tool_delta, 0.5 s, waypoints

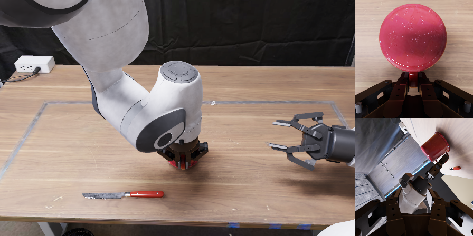R 232 481 504, -97 0 26, -17 76 -62, 43. L 8 600 528, 2 98 20, 100 -2 -1, 12. Camera 651, -1 65 76, 100 1 0

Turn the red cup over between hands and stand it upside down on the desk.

R500500500500500500500 L506497512502500503489
